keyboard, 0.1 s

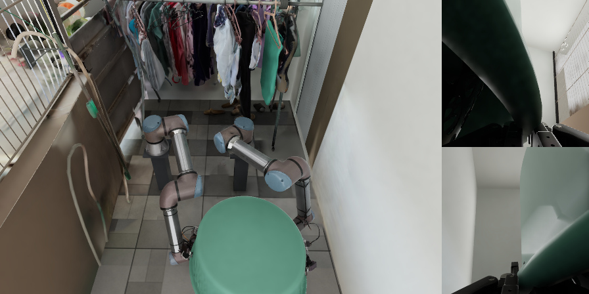R 388 1339 519, -20 -62 -76, -98 16 13, 8. L -137 1337 597, -1 -65 -76, -98 -16 15, 7. Camera 1696, 0 71 71, 100 0 0

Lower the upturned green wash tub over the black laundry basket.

R> f1 x4 L> f1 x2
